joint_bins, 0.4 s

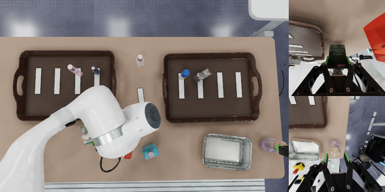R joints 2 -29 -16 -149 -10 119 -6, 358 -508 133, 1 1 -100, 0 -100 -1, 65. L joints 11 28 -58 -109 38 81 13, 402 196 73, -17 64 -75, -97 -26 0, 64. Camera 465 13 854, 10 -3 -99, 0 -100 3

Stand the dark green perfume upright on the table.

129 135 128 117 125 144 132 185 127 133 129 126 131 131 125 66
